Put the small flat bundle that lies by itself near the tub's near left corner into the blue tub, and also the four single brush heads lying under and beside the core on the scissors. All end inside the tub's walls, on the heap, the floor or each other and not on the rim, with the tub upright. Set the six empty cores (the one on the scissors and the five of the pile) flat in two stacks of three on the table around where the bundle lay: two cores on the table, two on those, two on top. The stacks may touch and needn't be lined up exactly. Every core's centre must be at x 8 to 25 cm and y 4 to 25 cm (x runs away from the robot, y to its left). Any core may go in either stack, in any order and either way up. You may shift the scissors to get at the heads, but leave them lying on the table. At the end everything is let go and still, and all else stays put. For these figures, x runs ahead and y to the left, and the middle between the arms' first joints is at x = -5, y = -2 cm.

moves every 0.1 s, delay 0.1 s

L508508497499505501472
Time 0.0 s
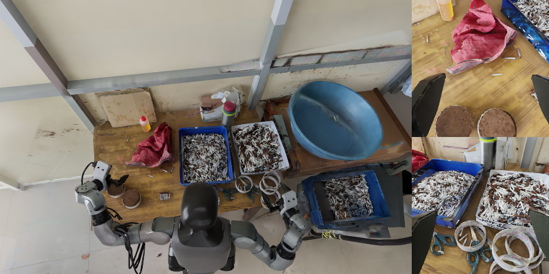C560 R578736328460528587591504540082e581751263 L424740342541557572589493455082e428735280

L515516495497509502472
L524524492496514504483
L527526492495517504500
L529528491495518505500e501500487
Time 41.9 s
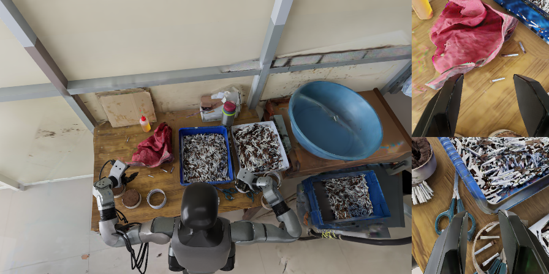C560 R549771344439573531543497590026e591735287 L432758350547557567582499443047e429742280

R546499505499512490500
R546501504498512490500
R545501504498512490500
R542503503498512491500
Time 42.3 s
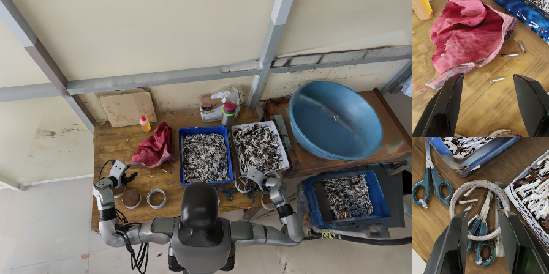C560 R563772345452580536554494584026e591733284 L432758350547557567582499443047e429742280

R538504503498510492500
R531503502498508493500
R521502501499505495500
R517503499498505495500
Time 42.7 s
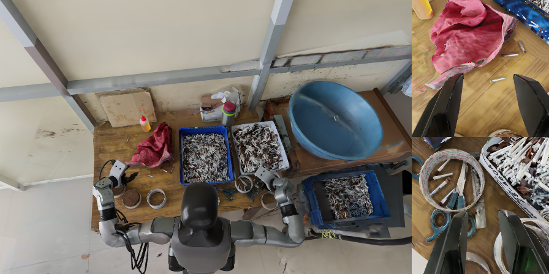C560 R574773347462584540562491578026e592732283 L432758350547557567582499443047e429742280

R516504499498504496500
R517504499498504496500
R515504499498504496500
R512502499498503497500
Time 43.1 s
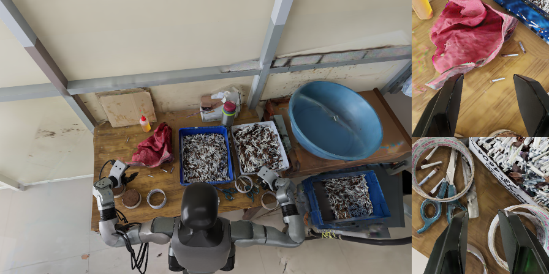C560 R578775347466585540565490575026e592731283 L432758350547557567582499443047e429742280

R511502499498503497500
R511502499499503497500
R510502499499502497500
R511501500499502497500
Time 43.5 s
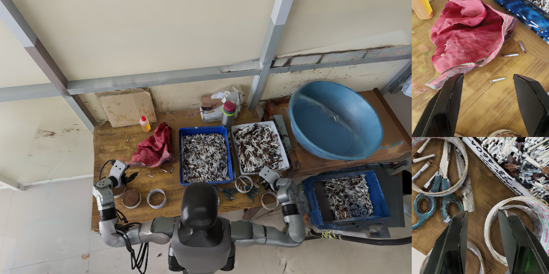C560 R581775347469586540567490574026e592731283 L432758350547557567582499443047e429742280

R509501500499502498500
R506500499
R504500499
R504499499
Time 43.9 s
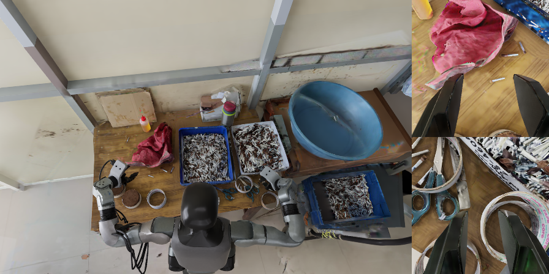C560 R582776347470587540568489573026e592731283 L432758350547557567582499443047e429742280

R504499499
R504499499
R503500499
hold
hold
